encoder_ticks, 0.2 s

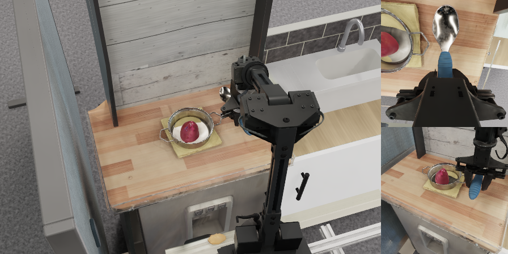R joints -13 9 24 2 53 -22, 289 -67 69, 2 -2 -100, 13 -99 2, 23. Camera -283 225 897, 56 -18 -81, -30 -96 0
1904,2156,2322,2067,2650,1798,23

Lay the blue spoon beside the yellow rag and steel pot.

1901,2197,2339,2072,2609,1796,7
